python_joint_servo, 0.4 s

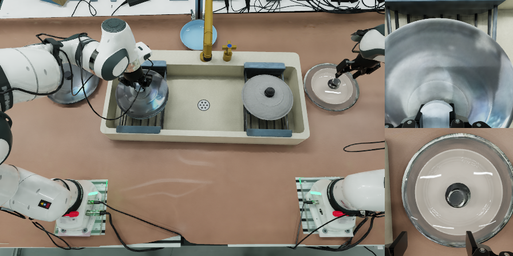R joints 1 -1 -13 -136 6 134 -14, 483 -613 172, 0 7 -100, -4 -100 -7, 74. L joints -20 4 -10 -130 -1 132 -27, 445 270 159, -2 1 -100, -4 -100 -1, 32. Camera -38 30 1035, 32 1 -95, 0 -100 -2
right.servo_j([0.012, -0.017, -0.224, -2.368, 0.100, 2.338, -0.242])
right.gripper.move(0.074)
left.servo_j([-0.341, 0.078, -0.171, -2.274, -0.010, 2.302, -0.474])
left.gripper.move(0.032)

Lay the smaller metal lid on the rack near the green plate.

right.servo_j([0.005, 0.026, -0.232, -2.338, 0.037, 2.364, -0.212])
left.gripper.move(0.000)
